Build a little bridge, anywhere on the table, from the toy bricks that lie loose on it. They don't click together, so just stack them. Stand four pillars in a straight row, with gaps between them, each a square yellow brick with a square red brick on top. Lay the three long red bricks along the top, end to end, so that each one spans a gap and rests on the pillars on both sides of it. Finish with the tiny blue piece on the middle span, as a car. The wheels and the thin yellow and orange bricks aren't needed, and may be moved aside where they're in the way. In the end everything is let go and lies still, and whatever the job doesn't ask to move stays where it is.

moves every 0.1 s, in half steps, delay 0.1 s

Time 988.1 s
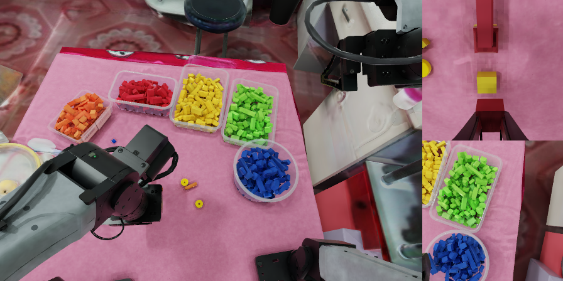C563 R564566314494587549599499512098 L475629267501600500600499507017

hold
hold
hold
L501512502
L499524503
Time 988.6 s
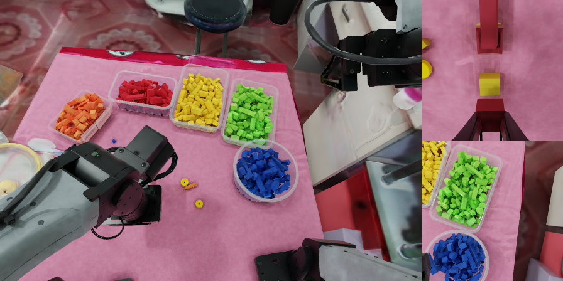C563 R564566314494587549599499512098 L475630267500600499600500506017

L497528499
L496526497
L499520498
L499516498
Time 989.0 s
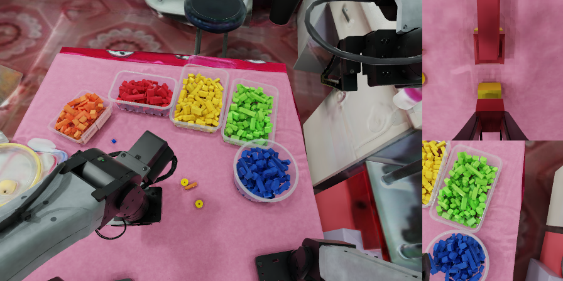C563 R564566314494587549599499512098 L475634268500600499600500506017

L499510498
L499508498
L500504500
hold
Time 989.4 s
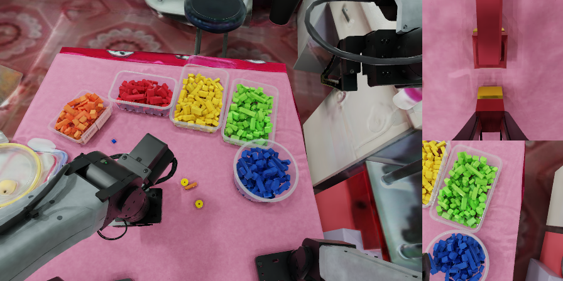C563 R564566314494587549599499512098 L475636267500600499600500506017

hold
hold
L502496504500500500519
L503492505502500499519
L510476515507500496511
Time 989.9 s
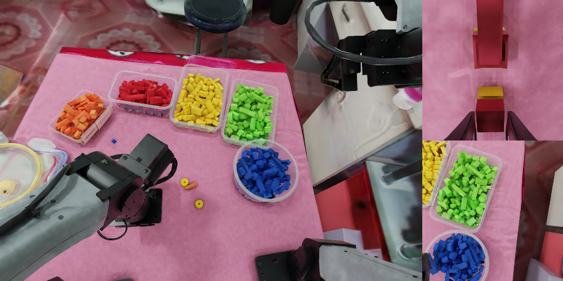C563 R564566314494587549599499512098 L475636267500600499600500506030

L515460526513500494500
L515448526513500494500
L514436524512500492500
L499436530512516497492
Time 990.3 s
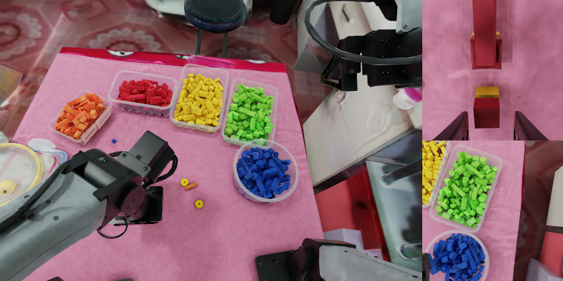C563 R564566314494587549599499512098 L475634268501600500600499506035

L484436539514532502492
L468454549509558505495
L457472554504580507500
L447484568505602511500
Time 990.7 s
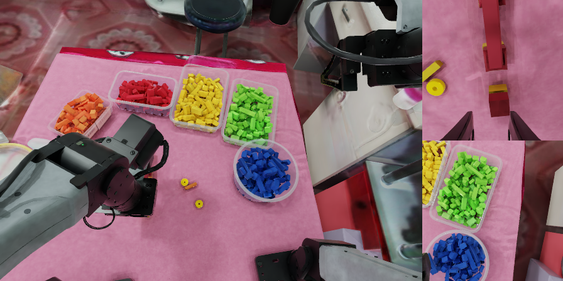C563 R564566314494587549599499512098 L471628273501600501600499492028

L444488576508618512500
L441484580510628511500
L440480587512634510500
L444480581510630511500
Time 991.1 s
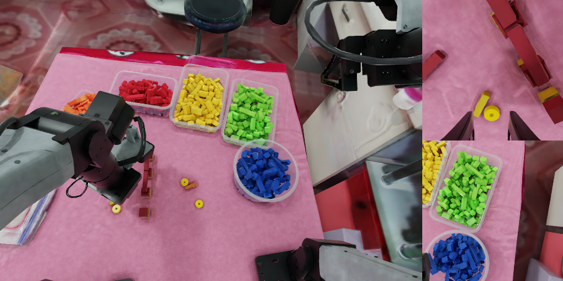C563 R564566314494587549599499512098 L461629282499600500583501445027

L448480576508624512500
L458480560504606509500
L466480545504588507500
L482486540505560502500
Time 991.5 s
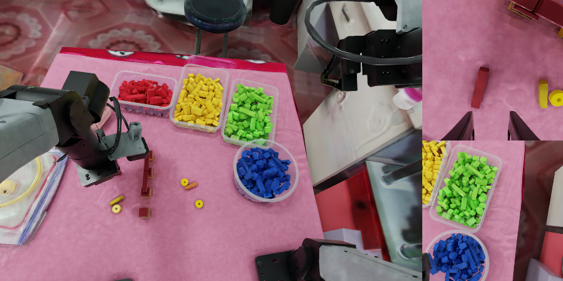C563 R564566314494587549599499512098 L452628291497600501542502409027

L494492543508536498500
L498512519501520497500
L499526494494510496500
L501520488494504496500
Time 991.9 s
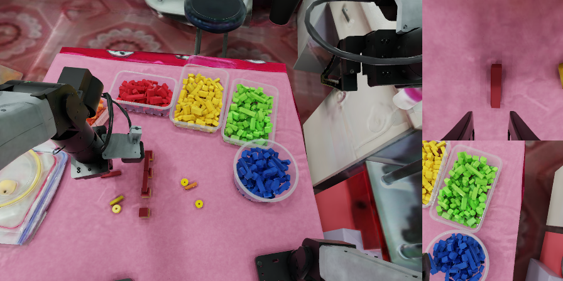C563 R564566314494587549599499512098 L450630294497600501524502403027

L504514489496502495500
L505504497
L506500499
L506500499
